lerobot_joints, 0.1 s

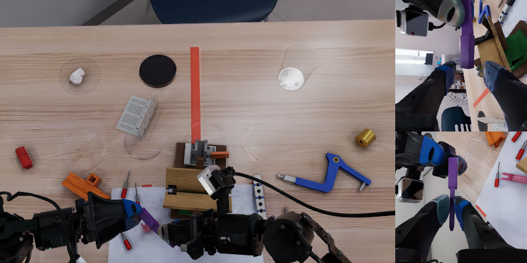R joints 3 29 -40 99 80 4 -46, 192 54 164, 10 89 -43, 29 -44 -85, 4. L joints -10 -50 46 68 40 25 -64, 222 95 155, 18 -97 -17, -22 13 -97, 29. Camera 125 2 814, 33 -1 -94, -3 -100 0
{"right_j1.pos": 3.4, "right_j2.pos": 28.8, "right_j3.pos": -40.1, "right_j4.pos": 98.9, "right_j5.pos": 79.6, "right_j6.pos": 3.6, "right_j7.pos": -45.8, "right_grip.pos": 5, "left_j1.pos": -10.2, "left_j2.pos": -49.6, "left_j3.pos": 46.1, "left_j4.pos": 67.8, "left_j5.pos": 39.7, "left_j6.pos": 25.2, "left_j7.pos": -63.8, "left_grip.pos": 31}

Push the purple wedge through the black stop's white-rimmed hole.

{"right_j1.pos": 3.4, "right_j2.pos": 28.8, "right_j3.pos": -40.1, "right_j4.pos": 98.9, "right_j5.pos": 79.6, "right_j6.pos": 3.6, "right_j7.pos": -45.8, "right_grip.pos": 0, "left_j1.pos": -10.4, "left_j2.pos": -49.2, "left_j3.pos": 46.2, "left_j4.pos": 68.2, "left_j5.pos": 40.0, "left_j6.pos": 25.2, "left_j7.pos": -63.1, "left_grip.pos": 33}
